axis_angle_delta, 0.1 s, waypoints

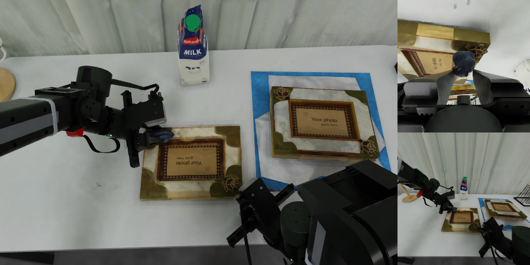R 338 -71 29, 68 57 -46, -65 76 -1, 0. L 458 108 61, 17 -62 -76, 98 21 5, 29. Camera 152 -5 702, 44 3 -90, 3 -100 -2

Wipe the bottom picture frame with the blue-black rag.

right position: -0.7 -0.6 -1.4; rotation: -0.46 0.87 -0.17 3.8
left position: -0.1 0.1 -1.5; rotation: 0.21 0.24 -0.95 0.9; gripper: 0.0
